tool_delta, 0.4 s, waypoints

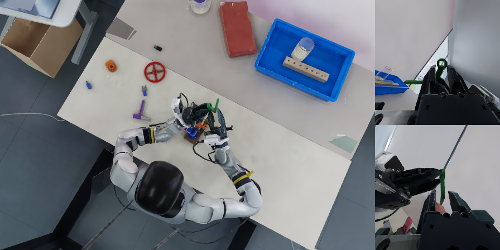R 93 1220 264, -22 -35 91, 89 -46 4, 24. L 65 1192 273, 70 -67 25, -21 -53 -82, 20. Camera 1468, 0 98 17, 100 0 0

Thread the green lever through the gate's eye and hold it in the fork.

R497501501500498500476 L500501500500500500480
